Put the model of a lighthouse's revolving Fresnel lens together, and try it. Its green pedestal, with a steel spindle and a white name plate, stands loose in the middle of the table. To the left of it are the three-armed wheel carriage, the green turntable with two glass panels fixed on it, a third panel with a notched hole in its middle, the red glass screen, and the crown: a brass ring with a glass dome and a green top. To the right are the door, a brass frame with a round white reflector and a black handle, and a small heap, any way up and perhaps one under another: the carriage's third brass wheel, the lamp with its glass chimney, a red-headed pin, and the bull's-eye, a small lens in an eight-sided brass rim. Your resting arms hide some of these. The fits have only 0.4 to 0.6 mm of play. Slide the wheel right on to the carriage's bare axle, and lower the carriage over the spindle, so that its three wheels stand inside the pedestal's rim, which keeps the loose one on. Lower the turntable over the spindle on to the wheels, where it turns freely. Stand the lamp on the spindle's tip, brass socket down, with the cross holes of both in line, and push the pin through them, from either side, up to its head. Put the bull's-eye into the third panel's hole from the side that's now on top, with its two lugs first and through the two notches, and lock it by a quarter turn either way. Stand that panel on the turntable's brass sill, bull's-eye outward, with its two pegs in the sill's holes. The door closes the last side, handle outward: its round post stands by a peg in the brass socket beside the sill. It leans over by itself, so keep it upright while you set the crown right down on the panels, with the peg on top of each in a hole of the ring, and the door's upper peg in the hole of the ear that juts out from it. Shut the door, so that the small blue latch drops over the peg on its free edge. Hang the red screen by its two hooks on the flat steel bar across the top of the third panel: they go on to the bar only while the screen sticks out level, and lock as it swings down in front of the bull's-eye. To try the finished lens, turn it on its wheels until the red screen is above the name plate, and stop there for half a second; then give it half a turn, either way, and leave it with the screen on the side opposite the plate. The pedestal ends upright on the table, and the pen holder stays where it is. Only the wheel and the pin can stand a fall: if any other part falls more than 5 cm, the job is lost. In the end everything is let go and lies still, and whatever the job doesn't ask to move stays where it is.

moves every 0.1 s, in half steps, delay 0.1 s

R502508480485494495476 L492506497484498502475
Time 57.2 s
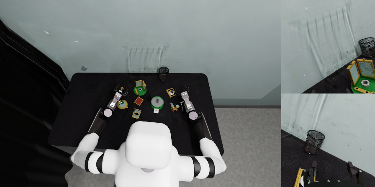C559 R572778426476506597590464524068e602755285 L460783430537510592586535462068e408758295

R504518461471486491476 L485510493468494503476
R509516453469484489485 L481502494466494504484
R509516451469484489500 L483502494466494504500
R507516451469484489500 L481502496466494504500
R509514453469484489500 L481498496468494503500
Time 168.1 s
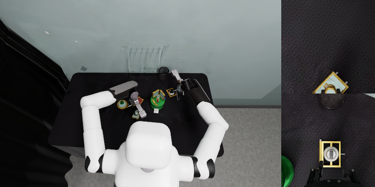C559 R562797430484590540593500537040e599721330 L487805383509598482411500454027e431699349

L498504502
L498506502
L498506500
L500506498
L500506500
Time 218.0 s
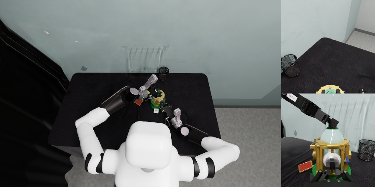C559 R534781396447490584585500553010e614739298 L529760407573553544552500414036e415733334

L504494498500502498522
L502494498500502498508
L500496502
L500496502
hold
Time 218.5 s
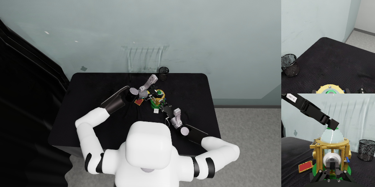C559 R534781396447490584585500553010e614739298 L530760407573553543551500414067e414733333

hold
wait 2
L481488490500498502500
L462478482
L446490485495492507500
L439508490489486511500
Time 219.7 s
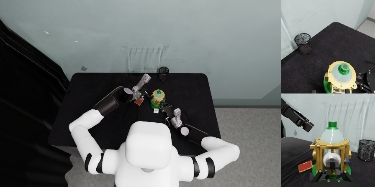C559 R534781396447490584585500553010e614739298 L510764405558567546564497423067e407732329

L454548499487486513500e490488499
L454550501487486513500e488484501
L448554505490486515500
L452556503490486515500
L454562499487486513500
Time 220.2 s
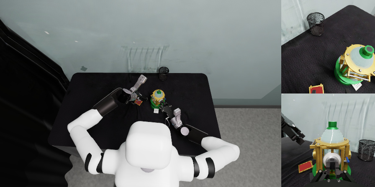C559 R534781396447490584585500553010e614739298 L498776406543578546574498433067e406732328

L464560498489488511500e496490504
L470552499491490509500e495482507
L472538503493494509500
L480532504495494507500
L488528503496496504500
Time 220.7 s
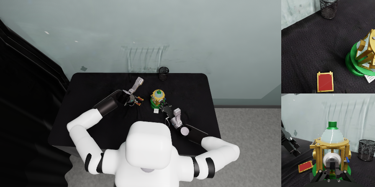C559 R534781396447490584585500553010e614739298 L490788406532584543580499440067e405731329

L496526498e501488508
L496524498498498502500e499484508
L492518503
L494516503498498504500
L496516500
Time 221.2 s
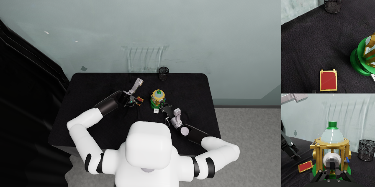C559 R534781396447490584585500553010e614739298 L488793407530586542582500442067e406729330

L498516500498500502500
L498512500e501488508
L502508498e499488506
hold
hold
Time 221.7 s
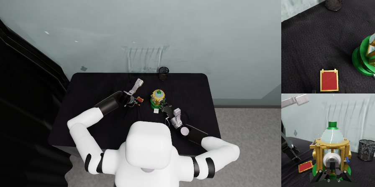C559 R534781396447490584585500553010e614739298 L488795407529586541582500442067e406728331

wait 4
L505522510
L512538517
L513538511
L513532509
L511528509
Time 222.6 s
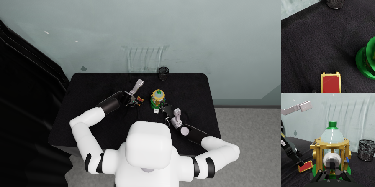C559 R534781396447490584585500553010e614739298 L489801410528586542582501443067e409730332

L513526507
L511522505
L508516501
L508514501
L508514501
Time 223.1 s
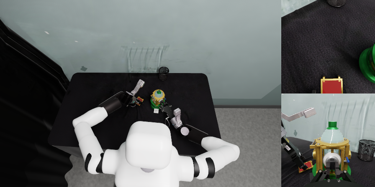C559 R534781396447490584585500553010e614739298 L490806413528586542582501443067e413731334

L508516501
L508516501
L506512501
L506508499
L504504498
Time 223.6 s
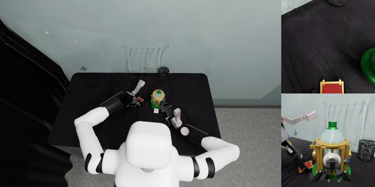C559 R534781396447490584585500553010e614739298 L491809414528586542582501443067e414732334

L506502495
L504502496
L504502496
L504500498
hold
hold
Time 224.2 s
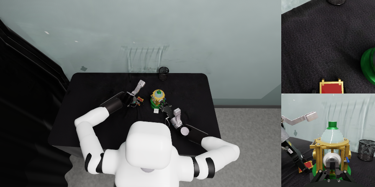C559 R534781396447490584585500553010e614739298 L491809414528586541582501443067e415732334

L500500500498498500460
L500500500498498500460
L500500502500500500460
L498500502500500500460
L498500500500500500460
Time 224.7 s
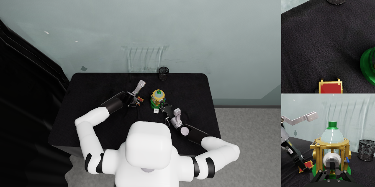C559 R534781396447490584585500553010e614739298 L492809413528587541582500443053e415732335

L500500500500500500460
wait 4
R500500500500500500514 L502476496
R500500500500500500514 L503454490
R500500500500500500511 L508436481500506500490
R504504500 L513436469498508502490
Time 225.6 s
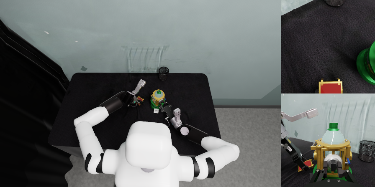C559 R533780396447489584584500554021e614738298 L492804411528587540582500442053e413731334

R504504500 L509450475500506502490
R513504487 L515450474500508502490
R521504474498500498500 L515444466496510504490e491464511
R525506471 L521440468498512502490e492456515
R522502478493500491500 L517440474499514506490
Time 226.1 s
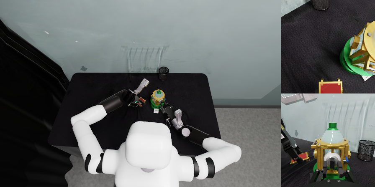C559 R535780393447490584584500554022e616737296 L496791402529589535577500436053e411725335

R518498484490498485500 L521440470497514506490
R519488488491498487500 L527440473498514504490
R520484496488498485500 L534440478498518504490e515440527
R516480498486498479500 L536436482497520506490e524424534
R516476502488498481500 L529440491497518508490
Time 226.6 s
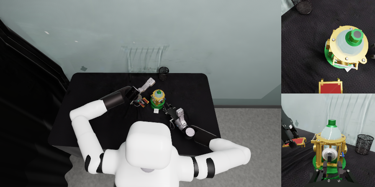C559 R539779390445505583583494555022e623728292 L502777394529592527568500426053e413715340

R518472502486498479500 L539446504495520509490
R523470506481498474500 L547452511493524509490
R523460506481496472500 L540472520497520508490
R523458508483496472500 L521494526501512508490e544448516
R523458508483496472500 L507506513498504504490
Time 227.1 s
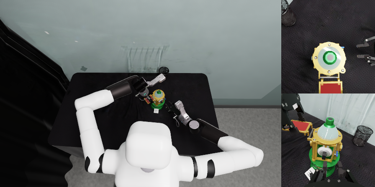C559 R544774390447532578579486560022e628714288 L512767395527595517553500415053e423698347

R523460508483496472500 L501500506
R523458508483496472500 Le504468500
R523458508481498472500 Le506458499
R521456510483498472500 L498498504
R519456510483496472500
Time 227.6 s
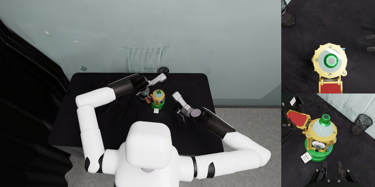C559 R551767390459563566571477566022e630706289 L512768396526595516553500415053e427691348

R513460509483494476500
R511464513488496479500 Le510452497
R511472511492498483500 Le512444495
R505480508497498490500 L491496507
R505486506495500492500
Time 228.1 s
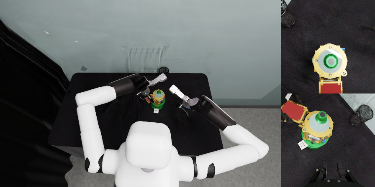C559 R554761391469576557565473571022e629705295 L512768396525595516553501415053e428687347

R509488505493500491500 Le510462495
R507484505493498489500 Le514454495
R509484505493498489500 L496498504
R507486505493498489500
R507492505495500492500
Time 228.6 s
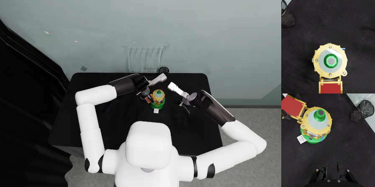C559 R556758391475582551561473574022e627703299 L512768396526595516552500415053e429682347

R500496504 Le508476495
Le508478495
hold
hold
hold
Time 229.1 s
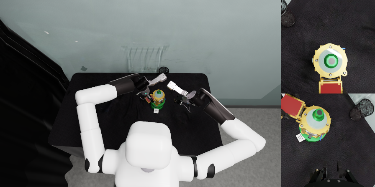C559 R556757392477584550561472574022e626703301 L512768396526595516553500415053e430680347

hold
hold
hold
hold
hold
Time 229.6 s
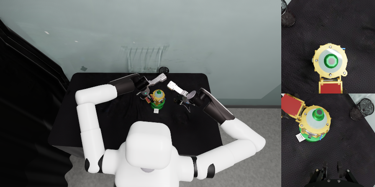C559 R556757392477584550561472574022e626703301 L512768396526595516553500415053e430679346

L500502498
L498504498
L498504498
L498504498e510480497
L498506500e512478497
L496504500
L498504500
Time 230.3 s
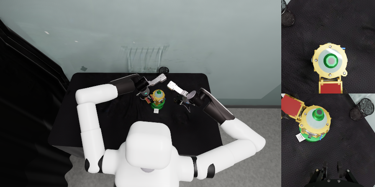C559 R556757392477584550561472574022e626703301 L512769396526595516553500415053e432677346

L500504500
L500506498
L500506498e512486497
L500508498e512484497
L498504500
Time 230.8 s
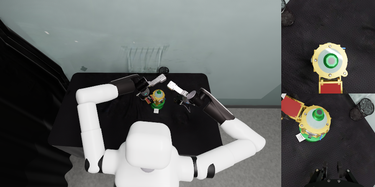C559 R556757392477584550561472574022e626703301 L512770396526595516553500415053e433676346

L500506500
L500508500
L500508500
L500504500
L500502500
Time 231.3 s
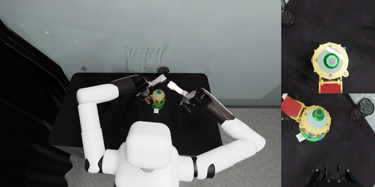C559 R556757392477584550561472574022e626703301 L512771396526595516553500415053e433676346

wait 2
L500504498509502487490
L500506500517500474490
L498508496521498468490
L498508498521500466490
L500508496519500466490
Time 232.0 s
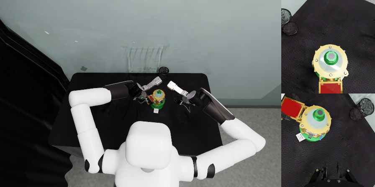C559 R556757392477584550561472574022e626703301 L512772397542586528552502415053e422679344

L500508496519498466490
L500508498519500466490
L500510498519500466490
L500510498519500466490e458560480
L500508498519500466490e464562482
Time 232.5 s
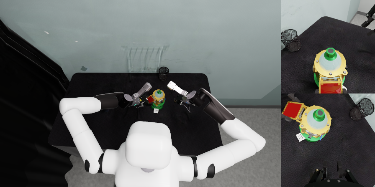C559 R556757392477584550561472574022e626703301 L513774397566563541552502415053e408690339

L502508500517498466490
L502508502517498466490
L502510502519498468490
L500510502519498468490
L502510502519500466490
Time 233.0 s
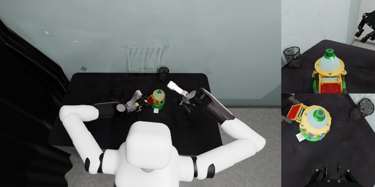C559 R556757392477584550561472574022e626703301 L514775397580532550553502415053e404705337

L504510504519500466490
L507510505519500468490
L509510505519500468490
L508508503519500468490e535586488
L508508503521500468490e540594480
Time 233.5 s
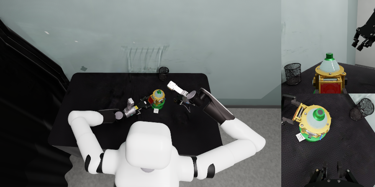C559 R556757392477584550561472574022e626703301 L515777398585495552552502415053e410723336

L502504504512498479490
L502504504501498494490
hold
hold
hold
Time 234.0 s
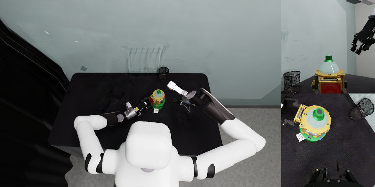C559 R556757392477584550561472574022e626703302 L516778398584484552553501415053e414732334

R471494491500500500478 L500498502500500500515
R444488484500500500478 L500498502500500500515
R423484480500496502489 L500498500500500500513
R423492490 Le490514485
R424498502 Le490518483
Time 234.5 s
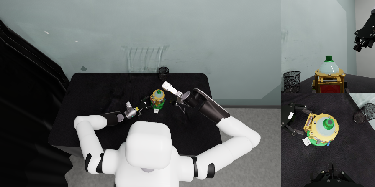C559 R546755390477584550562473574000e623705308 L516777398584485551552502415067e414732334

R424502508 L494502503
R429508517 L485506492
R430514525 L474506483
R432520525e451486555 L468510479498500504500
R457516513e471470533 L481508488e473512471
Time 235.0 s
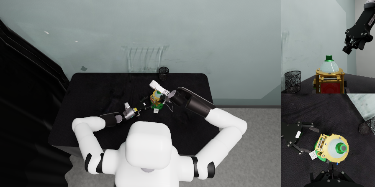C559 R528757393477584550561473574000e613706322 L513778397584485552553501415067e411733331

R468514523 L483510492495500507500e471508471
R458520537 L479512492493500509500
R444530540 L477516488493500513500
R464522524e465474530 L485508493497500510500
R470526523e466466526 L487510493493502513500
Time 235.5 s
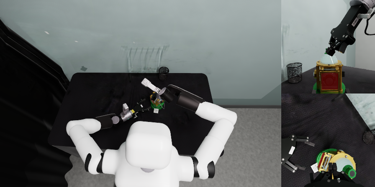C559 R517762400476584550561473575000e603703331 L508781394585494552552501415067e404731327

R472528541 L485516493488502519500
R466532540 L483514494488500519500
R478522520 L490504497495500511500
R489526511e481486512 L492506497495502513500
R491532511e483484510 L489512495492502517500
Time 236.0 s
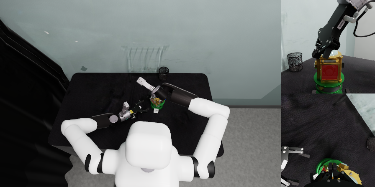C559 R510768407477584550561473575000e595701337 L505785392585509552552500415067e399726326

R495530513 L488508497492502515500
R495524509 L490506497493502513500
R496518504 L494502499497502508500
R498510500 L494502497497502508500e489498487
R498504500 L491508495493500511500e487496487
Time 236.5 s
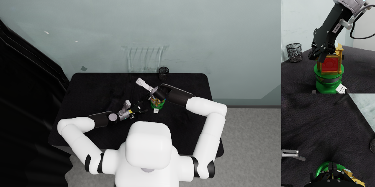C559 R509774410477584550561472574000e592700339 L503788391584522550551500414067e397721326

Re496484502 L490506497493500511500
Re496482502 L492506499495502513500
L492506499495502513500
L494502499497502508500
hold
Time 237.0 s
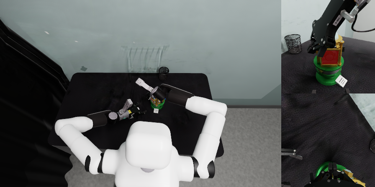C559 R508774410477584550561472575000e591698339 L501791390581534548551500414067e395719324

hold
hold
hold
hold
hold
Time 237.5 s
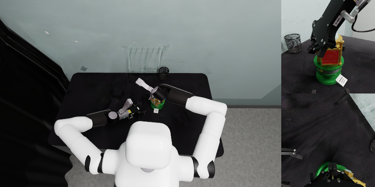C559 R508774410477584550561473575000e591698339 L500791390581534548550501414067e394719324

hold
hold
R505500491
R508500485
R510500481500498500500
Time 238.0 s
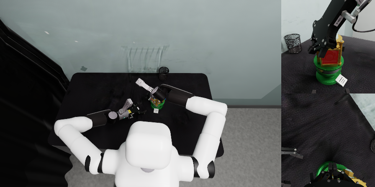C559 R509774409477584550561473575000e592697339 L500791390581534547550501414067e394719324

R506500477500496500500
R507500473502492500500
R509500469502488500500
R514502464500488500500
R517502468500490498500
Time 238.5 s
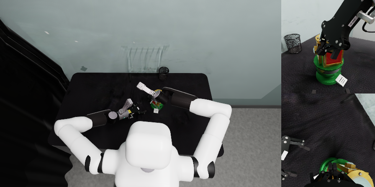C559 R510774402473583548555472578000e596697336 L500791390581534547550501414067e394719324

R515500474500492498500
R509500487
R509500491500496500500
R511500489
R515500486500496500500
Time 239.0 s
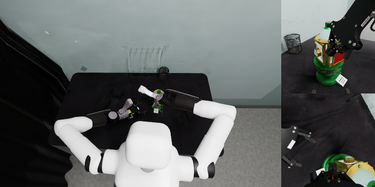C559 R512775397471584546551472582000e601695333 L500791390581534547550501414067e394719324

R513500489500494500500
R513500489
R513500491502496500500
R508500495
R506500497
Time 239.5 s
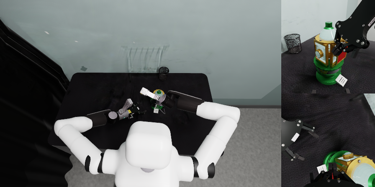C559 R515775394468583545547472584000e604694331 L500791390581534547550501414067e394719324

hold
hold
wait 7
R504500500
R506500497
R513500491500494500500
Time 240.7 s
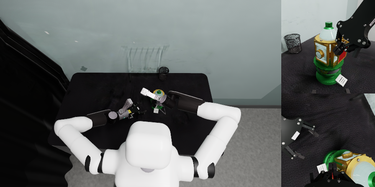C559 R515775394468583545547472584000e605694330 L500791390581534547550501414067e394719324

R521500486500490500500
R531500485498490500500
R537500484498488500500
R543500489500488500500
R545500491500488500500
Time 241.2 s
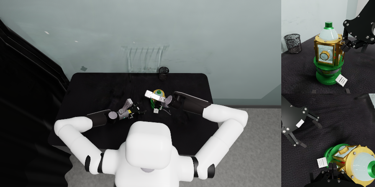C559 R522775391464583542538472588000e610692325 L500791390581534547550501414067e394719324

R546500497500486498500
R547500503500486498500
R546498515500488500500
R546498519500488500500
R543498526500488500500
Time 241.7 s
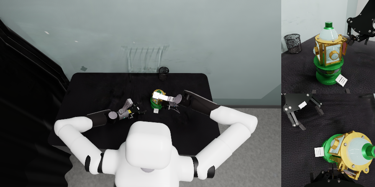C559 R533775391459583537526472592000e616688319 L500791390581534547550501414067e394719324

R541500530500488500500
R536500536500488500500
R532500537500486500500
R524500542500486498500e488510517
R520500542500486498500e484512522
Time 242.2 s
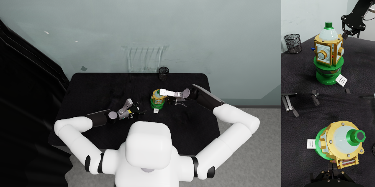C559 R543774399455584530512472595000e615687319 L500791390581534547550501414067e394719324

R509500543500486502500
R503502546500486500500
R497502547500486500500
R491500545500486500500
R486502540500488498500
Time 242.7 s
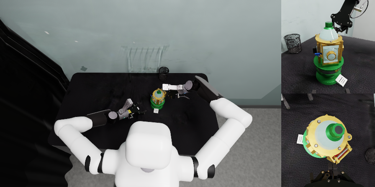C559 R544774409451583525501472596000e610689325 L500791390581534547550501414067e394719324

R481502532500488500500
R480502524498490500500
R489504513
R485502510500496500500
R485502510500494502500
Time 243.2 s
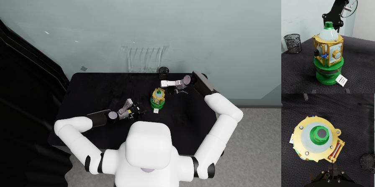C559 R541774416450584521493472596000e602691332 L500791390581534547550501414067e394719324

R483502510
R485502510498496500500
R483500508498494500500
R483500510
R488500505
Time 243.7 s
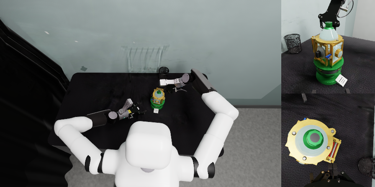C559 R539774419449584519490472595000e599692335 L500791390581534547550501414067e394719324

R492500499
R492500497
R492500499
R494500499
R494500499
R496502498
